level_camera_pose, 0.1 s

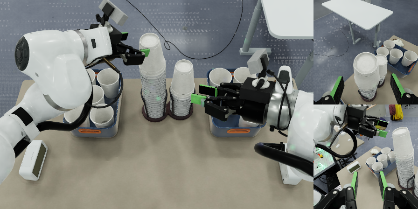R 96 606 428, -86 26 43, 50 34 80, 44. L -66 631 624, 62 50 60, 69 0 -72, 89. Camera 1058, -1 83 55, 100 2 0
R524651357414526543550534580044 L483658406562550560569500428089

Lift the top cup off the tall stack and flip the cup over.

L490663413562550560569500428089
